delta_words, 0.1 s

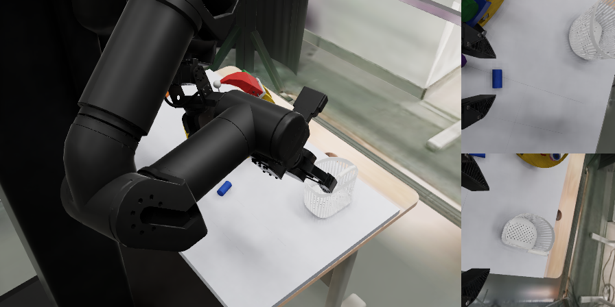R 165 723 707, 34 82 46, 80 0 -60, 108. L -22 813 841, 33 92 -21, -55 0 -83, 58. Camera 898, 0 68 73, 100 0 0

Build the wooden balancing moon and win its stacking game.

R right 0 tipaway 0 open 1 L left 1 down 8 tipaway 0 close 1
